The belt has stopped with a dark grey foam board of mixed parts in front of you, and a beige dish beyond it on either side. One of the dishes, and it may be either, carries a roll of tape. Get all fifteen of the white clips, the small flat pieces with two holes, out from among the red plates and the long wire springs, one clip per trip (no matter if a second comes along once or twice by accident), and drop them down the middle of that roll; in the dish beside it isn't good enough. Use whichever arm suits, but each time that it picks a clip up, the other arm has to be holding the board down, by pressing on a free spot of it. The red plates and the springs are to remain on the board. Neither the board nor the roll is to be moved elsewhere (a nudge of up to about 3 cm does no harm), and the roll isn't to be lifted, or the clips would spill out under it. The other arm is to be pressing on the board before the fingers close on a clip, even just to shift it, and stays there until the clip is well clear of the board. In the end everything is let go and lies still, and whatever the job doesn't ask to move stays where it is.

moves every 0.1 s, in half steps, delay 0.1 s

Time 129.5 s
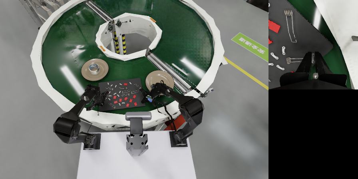C563 R515745349456590496435472570000 L441738344501600502437502423006

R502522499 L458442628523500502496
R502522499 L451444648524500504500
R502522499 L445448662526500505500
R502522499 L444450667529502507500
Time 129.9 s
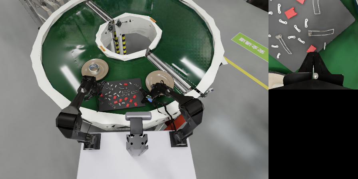C563 R515745349456590496435472570000 L437728363502599514438512422000

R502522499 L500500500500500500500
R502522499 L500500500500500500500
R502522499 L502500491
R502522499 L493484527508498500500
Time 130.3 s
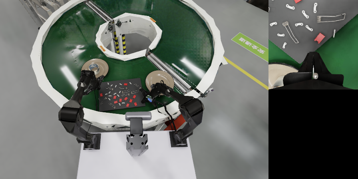C563 R515745349456590496435472570000 L434728370501599514438512423000

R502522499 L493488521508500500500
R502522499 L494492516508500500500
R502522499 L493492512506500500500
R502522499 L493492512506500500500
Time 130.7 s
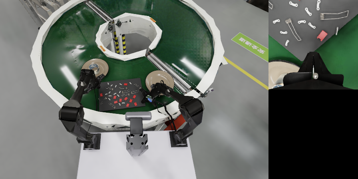C563 R515745349456590496435472570000 L434727372501599515438513423000

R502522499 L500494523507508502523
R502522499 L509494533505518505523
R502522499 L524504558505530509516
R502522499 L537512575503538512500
